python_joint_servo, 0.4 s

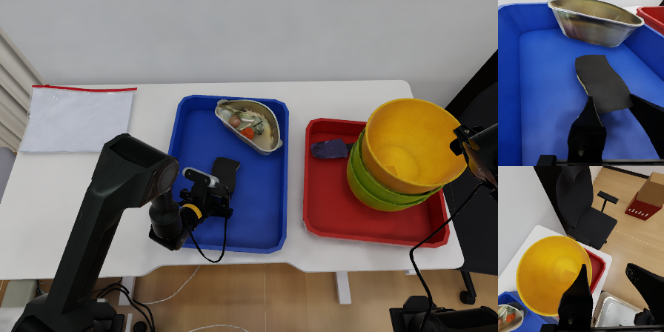R joints 5 69 -48 -36 61 86, 254 -399 348, 30 -53 -79, -89 -45 -4, 69. L joints -31 147 -42 -2 -66 -5, 342 91 32, 67 -40 -62, -44 -89 10, 54. Camera 7 17 849, 45 -1 -89, -1 -100 0
right.servo_j([0.096, 1.206, -0.830, -0.633, 1.072, 1.495])
right.gripper.move(0.069)
left.servo_j([-0.534, 2.568, -0.730, -0.028, -1.150, -0.082])
left.gripper.move(0.054)

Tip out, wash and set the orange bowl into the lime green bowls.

right.servo_j([0.102, 1.156, -0.848, -0.607, 1.130, 1.451])
right.gripper.move(0.070)
left.servo_j([-0.534, 2.571, -0.732, -0.028, -1.155, -0.082])
left.gripper.move(0.084)
